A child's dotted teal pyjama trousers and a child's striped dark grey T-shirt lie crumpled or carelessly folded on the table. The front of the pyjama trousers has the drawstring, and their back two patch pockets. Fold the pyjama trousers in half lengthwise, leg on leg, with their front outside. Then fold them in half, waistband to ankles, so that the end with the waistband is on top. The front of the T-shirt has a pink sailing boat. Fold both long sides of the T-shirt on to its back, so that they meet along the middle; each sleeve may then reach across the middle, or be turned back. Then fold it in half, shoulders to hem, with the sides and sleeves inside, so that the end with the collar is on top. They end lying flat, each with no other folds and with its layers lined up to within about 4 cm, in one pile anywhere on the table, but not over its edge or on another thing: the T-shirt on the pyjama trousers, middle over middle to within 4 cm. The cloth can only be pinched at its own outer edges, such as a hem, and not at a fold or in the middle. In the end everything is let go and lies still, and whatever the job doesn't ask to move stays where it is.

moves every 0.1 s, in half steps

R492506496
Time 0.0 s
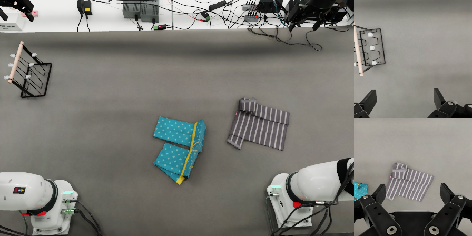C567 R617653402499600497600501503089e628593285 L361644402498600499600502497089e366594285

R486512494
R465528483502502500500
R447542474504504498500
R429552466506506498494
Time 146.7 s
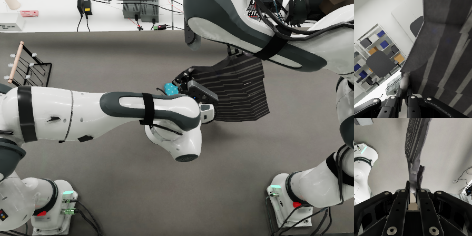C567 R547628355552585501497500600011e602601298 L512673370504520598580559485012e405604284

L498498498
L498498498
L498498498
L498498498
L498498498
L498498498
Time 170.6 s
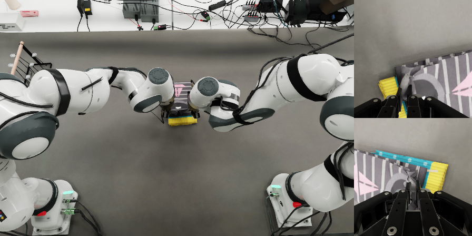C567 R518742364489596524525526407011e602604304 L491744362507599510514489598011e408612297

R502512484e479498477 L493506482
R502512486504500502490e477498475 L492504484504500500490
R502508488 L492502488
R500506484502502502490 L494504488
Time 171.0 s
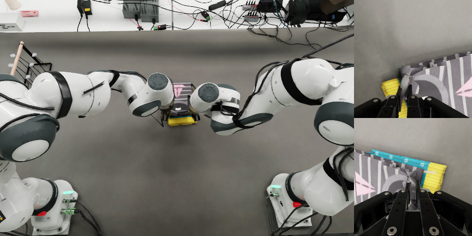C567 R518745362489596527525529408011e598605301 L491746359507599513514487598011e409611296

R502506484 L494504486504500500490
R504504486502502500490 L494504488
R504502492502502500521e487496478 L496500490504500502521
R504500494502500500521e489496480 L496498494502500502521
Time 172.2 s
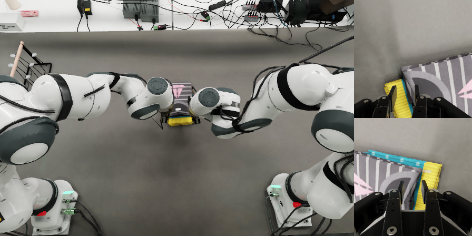C567 R518745360489595528523530408032e596604298 L490746358507599515514484598032e409611294

hold
hold
hold
hold
hold
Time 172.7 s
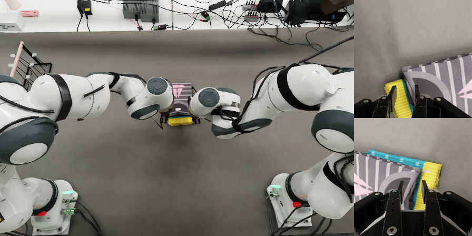C567 R518745360489595528524530408032e596604298 L490746357507599515514485598032e409611294

R500494500 L502496498
R502488498498498500500 L500488498
R504472492494500498500 L500470494498500502500
R506456486492500496500 L498454492496500502500
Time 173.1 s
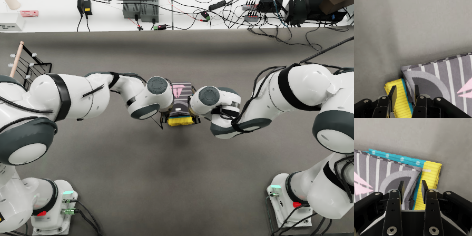C567 R518744360489596527524529407032e597603297 L490745357507599515513485598032e408610293

R513436476492498496500e539468457 L495434482496502502500
R519422471494496496500e550462447 L493420476498506500500
R527406459498490500500 L485408458504512496500
R536396445502486502500 L476400439510520492500
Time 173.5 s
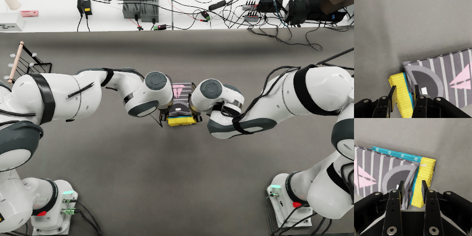C567 R518733356488597523527526407032e603599290 L490734355507598516514483598032e403605288

R542392435504482504500 L464398425514524490500
R548392431506480504500 L458396421520528489500
R544412443506482502500 L462414437520524491500
R537432457506486502500 L467434453516520492500
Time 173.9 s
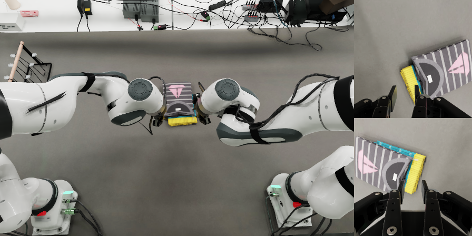C567 R523719347483596524535528411032e615593278 L486720345514597522522475594032e391596278

R525460473504492500500 L479462473512514496500
R512482486 L490484490508510498500
R504494494 L500496500506508500500
L508502504504506500500
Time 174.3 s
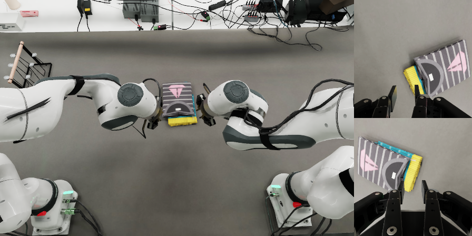C567 R526715345482595525537530412032e620592273 L483716342516596524524473593032e386594273

L510500506504506500500
R496498500 L510500506504506500500
R496498500 L510500504
R496496502 L508502504
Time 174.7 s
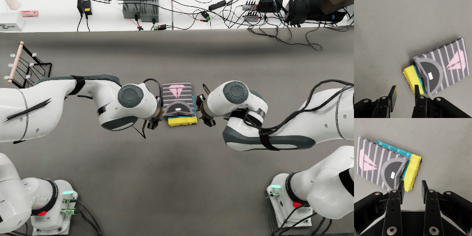C567 R526716344482595524538530412032e620592273 L483716342516595525527471592032e386594273

R498496504 L506502506
R498496506 L504502508
R500496508 L502502508
R500498506 L502502506
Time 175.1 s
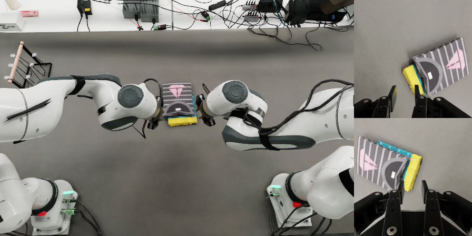C567 R525715345482595524538530412032e620592273 L483716342516595525527471592032e386594273

L504504504
L506504502
L506502502
L504502502
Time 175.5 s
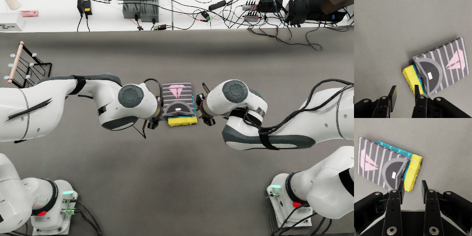C567 R526715345482595525538530412032e620592273 L484716342516595525527471592032e386594274

hold
hold
hold
hold
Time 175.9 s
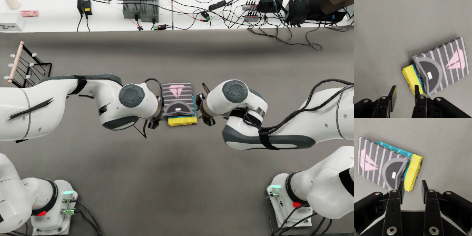C567 R526715345482595525538530412032e620592273 L484716342516595525527471592032e386594274

hold
hold
hold
hold
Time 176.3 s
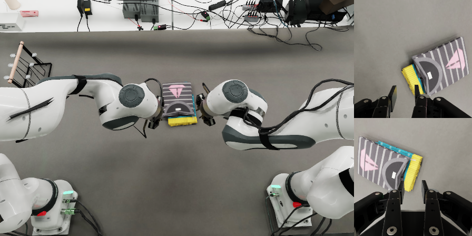C567 R526715345482595525538530412032e620592273 L484716343516595525527471592032e386594274

hold
hold
hold
hold
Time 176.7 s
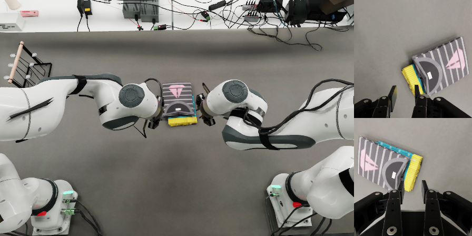C567 R526715345482595525538530412032e620592273 L484716343516595525527471592032e386594274

hold
hold
hold
hold
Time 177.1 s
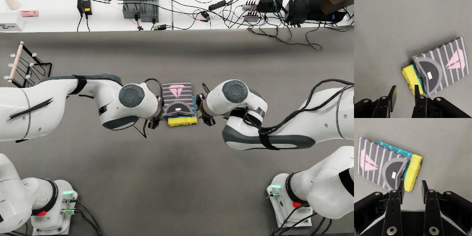C567 R526715345482595525538530412032e620592273 L484716343516595525527471592032e386594274

done
